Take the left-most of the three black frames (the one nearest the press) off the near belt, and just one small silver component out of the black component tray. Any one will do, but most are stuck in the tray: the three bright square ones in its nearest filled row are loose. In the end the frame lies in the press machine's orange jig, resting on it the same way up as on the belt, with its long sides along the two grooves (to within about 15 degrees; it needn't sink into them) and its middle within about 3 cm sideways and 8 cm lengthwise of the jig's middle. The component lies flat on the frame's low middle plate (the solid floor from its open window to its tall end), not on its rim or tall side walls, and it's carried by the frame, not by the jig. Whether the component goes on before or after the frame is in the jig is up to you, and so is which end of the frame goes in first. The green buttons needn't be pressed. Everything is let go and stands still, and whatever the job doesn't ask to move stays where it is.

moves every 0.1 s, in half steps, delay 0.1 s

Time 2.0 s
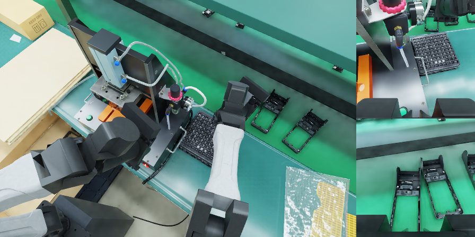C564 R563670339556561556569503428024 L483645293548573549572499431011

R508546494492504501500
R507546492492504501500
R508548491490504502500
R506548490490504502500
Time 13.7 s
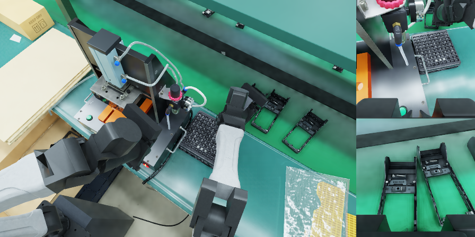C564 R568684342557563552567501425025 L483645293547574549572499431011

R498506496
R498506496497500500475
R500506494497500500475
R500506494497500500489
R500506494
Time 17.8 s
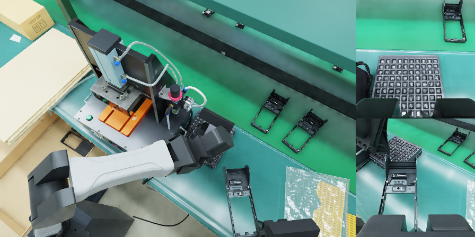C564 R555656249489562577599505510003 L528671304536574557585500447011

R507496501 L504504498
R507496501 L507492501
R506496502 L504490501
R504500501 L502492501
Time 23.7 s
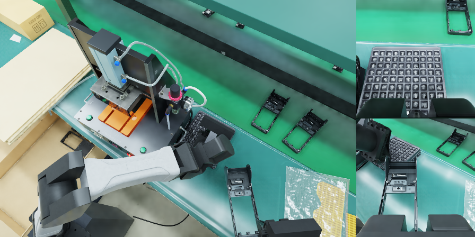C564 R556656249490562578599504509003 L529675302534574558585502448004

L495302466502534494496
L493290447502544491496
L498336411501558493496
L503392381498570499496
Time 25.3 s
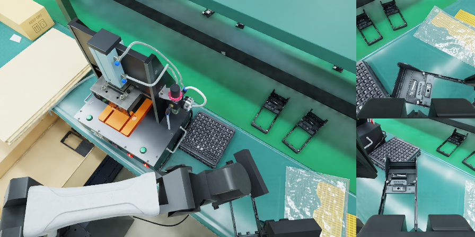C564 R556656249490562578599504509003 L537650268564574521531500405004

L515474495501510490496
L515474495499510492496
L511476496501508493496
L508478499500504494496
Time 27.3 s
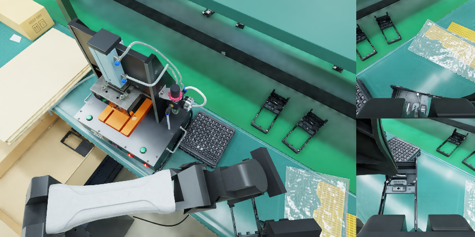C564 R556656249490562578599504509003 L547649268569570518526499404004

L499546507498500511496
L495538506499500510496
L493536505499500510496
L493536505499500510496
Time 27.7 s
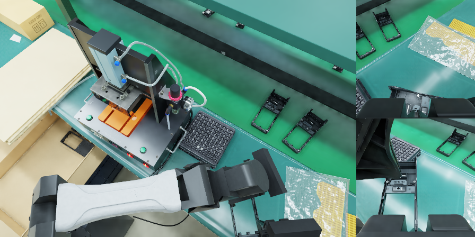C564 R556656249490562578599504509003 L548650268568571518526499404004

L493536505499500510496
L493536505499500510496
L493536505499500510496
L493532505498500509496
L493524505499500507496
L493514502
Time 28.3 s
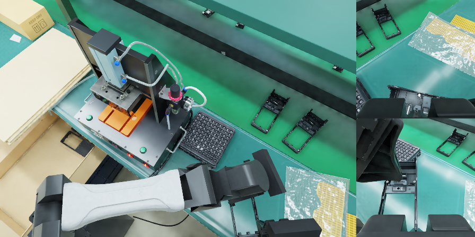C564 R556656249490562578599504509003 L548653269567572518527499404004

L493508499
L494506498
L494506498
L494506498
L494506498
L497504497
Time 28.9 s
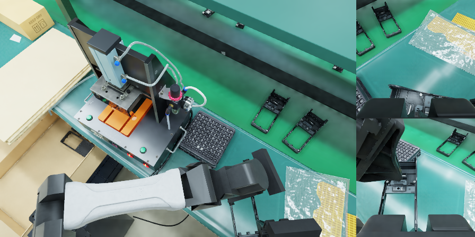C564 R556656249490562578599504509003 L548654269566573518526500404004

L497504497
L497504497
hold
hold
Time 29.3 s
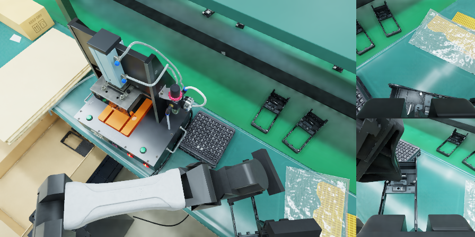C564 R556656249490562578599504509003 L547655269566573518526500404004

hold
hold
hold
L500498500500500500514
L500498500500500500509
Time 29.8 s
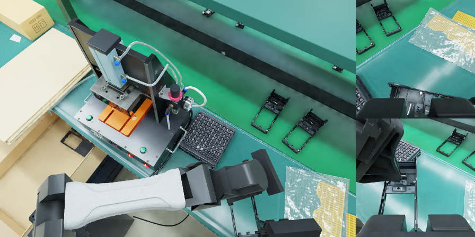C564 R556656249490562578599504509003 L547655269565574518526500404004

L500498500500500500508
L500498500500500500495
hold
hold
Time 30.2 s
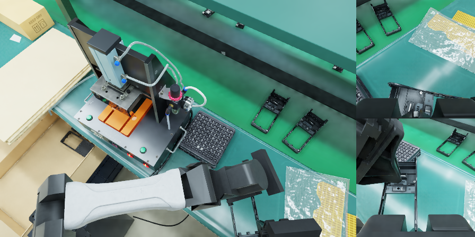C564 R556656249490562578599504509003 L547655269565574518526500404012

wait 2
L497476500
L494454498
L473414495
L458378493
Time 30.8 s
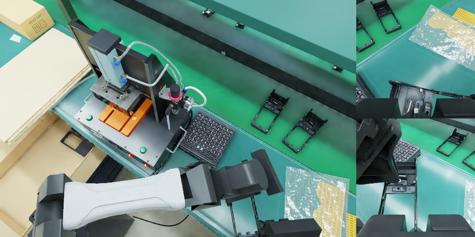C564 R556656249490562578599504509003 L546654269563575517526500404012

L411382502501488493500
L367386509501480490500
R476488509 L336402521503470487500
R453476520 L331424533503462487500
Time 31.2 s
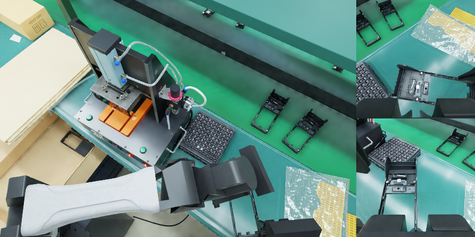C564 R556656249490562578599505509003 L528641267562576518529499404012

R414454534 L337448547505456488500
R389428549 L343464549504454490500
R376418554504506495497 L342472556504450493500
R378422555504512498497 L341474561504448493500
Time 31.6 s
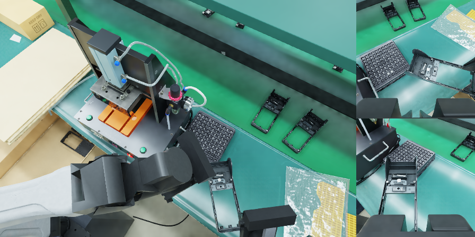C564 R540650255486563576599505514003 L505636272560574529544499410012

R380444552502520501497 L342476569504446493500
R386460552499526502497 L339482572505446494500
R393472553500532500497 L339488572504446495500
R403478553503536500497 L339492569504446498500
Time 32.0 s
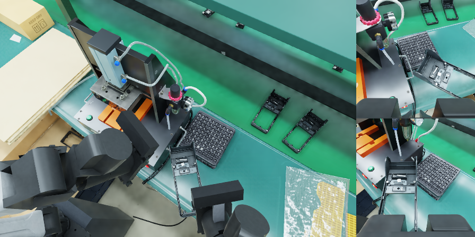C564 R515643264483565574598504518003 L481633283552572545566499425012

R410478557506540500497 L340494565504448498500
R414478563508542499497 L341496561504450498500
R414476568510542498497 L344500555504450498500
R410462576514540499497 L348500550504452498500
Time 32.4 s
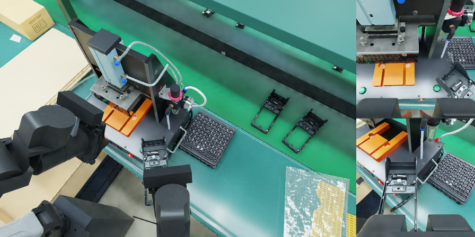C564 R492647271490571570599502511003 L450632298532571563589499455012

R408448584521544500497 L351502546504452498500
R407446589524546503497 L353502547506452500500
R411456587523552504497 L363500545506456500500
R415464582521556503497 L371498547508458499500
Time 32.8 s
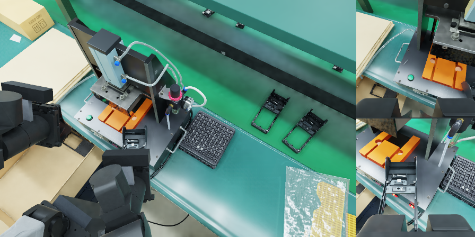C564 R476647280501570572600499500003 L427633305512571569599499484012

R424470575519560503497 L389494549511464499500
R434476564514562502497 L400492554513468501500
R446484553510562501497 L419488554514474502500
R452488549507560498497 L427484553517478502500
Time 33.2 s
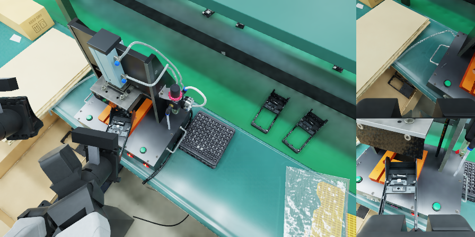C564 R458646294519565574597500474003 L405636311493573568599499511012

R469492547505550497497 L444478546519482503500
R483492547504540495497 L453472544519486503500
R501492535502530494497 L473470534517492504500
R506488529502522494497 L484470531517496504500
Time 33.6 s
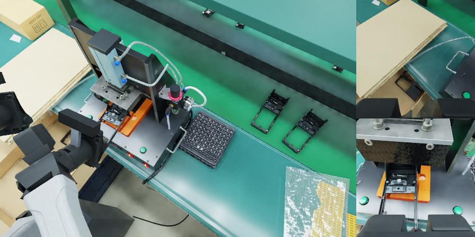C564 R450648304533564570590501456003 L398638314488573567598499520012

R512486513501514496497 L490466526517498504500
R513484503501510496497 L490464526517498504500
R515482498501508496497 L490466523517498504500
R514482502502506494497 L490466523517498504500
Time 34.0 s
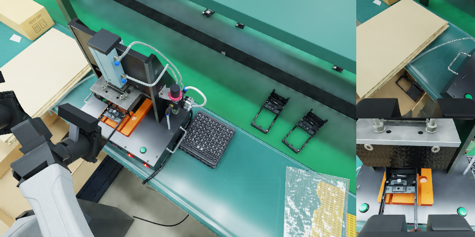C564 R450648305536564568588501453003 L398638314487573568598499520012

R512482505504506495497 L492468522516498503500
R509484505503504497497 L493472515513498503500
R507486504 L495480509509500502500
R507492501 L497490503
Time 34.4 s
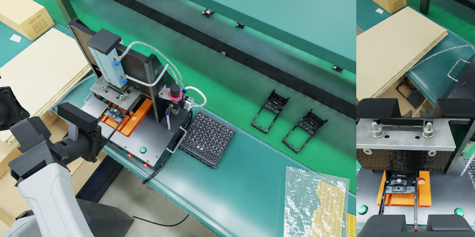C564 R451646305537563568588500452003 L397634317486568572598499520012

R507498501 L498496499
R504500501
hold
L503500497
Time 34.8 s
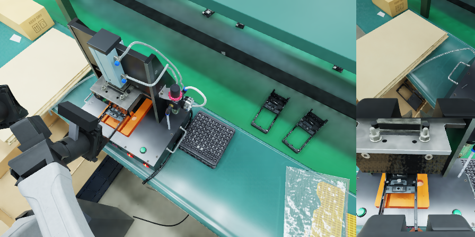C564 R452646305539563568587499451003 L397633318486567573598499520012

L503500497
L503502497
L503500497
L503502497
L503502497
L503502497
R505502510502500501497 L503504497
R514506520506502502497 L500502497
R517514526506502502497 L500504497
R518522529 L501504498
R510528519 L500504497
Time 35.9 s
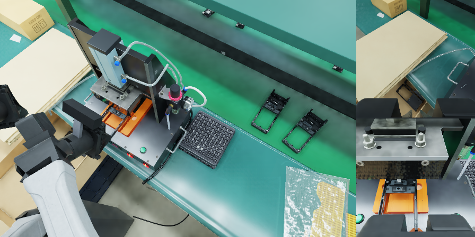C564 R455646308540562568586501449003 L397633318486567573598499520012

R499530510498498499497 L500504497
R492530506 L500504497
R492532503496496499497 L500502497
R492528503 L500504497
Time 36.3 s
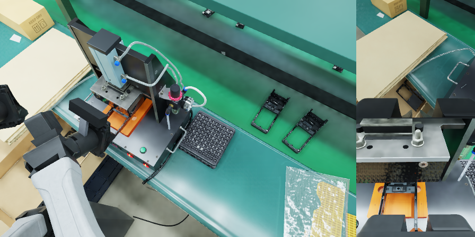C564 R456649309541562567585500448003 L397633318486567573598499520012

R493520502 L500504497
R493516502 L500504497
R493514502
R493516502
R493514502
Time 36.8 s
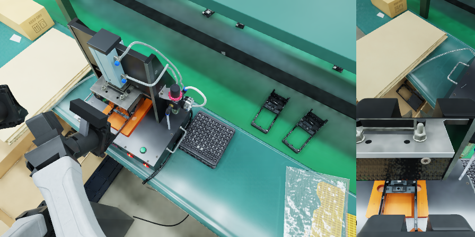C564 R456650310541562567586500448003 L397633318486567573598499520012

R494516500
R496514499
R496510499
R496504499
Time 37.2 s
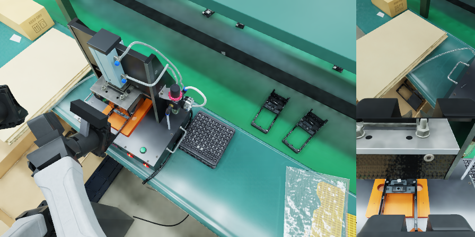C564 R455651310540562568586500449003 L397633317486567573598499520012

R497504497
R497504497
R500502497
hold
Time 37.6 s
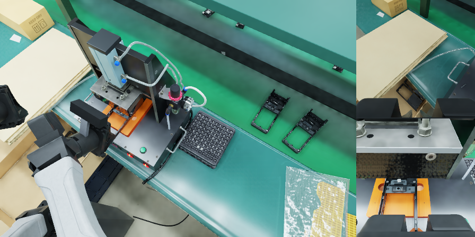C564 R455651310540562568586500449003 L397633317486567573598499520012

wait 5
R500502497498500499519
R500502497498500499519
R500502497498500499517
hold
hold
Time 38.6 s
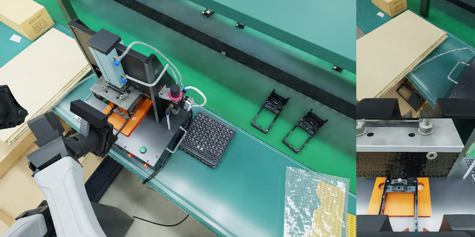C564 R455652310539562568586500450023 L397633317486567573598499520012

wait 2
R503478497
R501458496
R501432490
R501410487
